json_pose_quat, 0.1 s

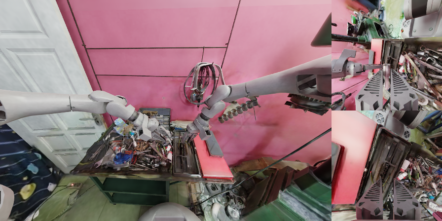R 515 -116 120, 10 33 -94, -30 91 29, 39. L 458 23 211, 14 -65 -74, -10 74 -67, 25. Base. Camera 46 24 649, 86 1 -50, 1 -100 0
{"right": {"position": [0.515, -0.116, 0.120], "rotation": [0.076, -0.143, 0.974, 0.159], "gripper": 0.039}, "left": {"position": [0.458, 0.023, 0.211], "rotation": [0.049, -0.070, 0.931, -0.354], "gripper": 0.025}, "base": [0.000, 0.000, 0.000]}

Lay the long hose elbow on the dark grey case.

{"right": {"position": [0.495, -0.067, 0.164], "rotation": [0.108, -0.094, 0.947, 0.288], "gripper": 0.040}, "left": {"gripper": 0.012}}
